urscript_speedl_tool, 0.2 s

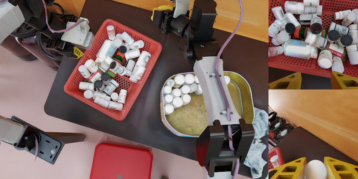R 85 632 398, -60 36 71, 80 35 49, 22. L -152 606 261, 50 85 -13, -29 3 -96, 37. Camera 768, 1 98 21, 100 -1 0

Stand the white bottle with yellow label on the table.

speedl(in_tool([-0.042, 0.087, 0.046, -0.33, 0.05, -0.66]), a=5) # right
rq_move(206) # right
speedl(in_tool([-0.048, 0.004, 0.011, -0.41, -0.38, 0.30]), a=5) # left
rq_move(157) # left
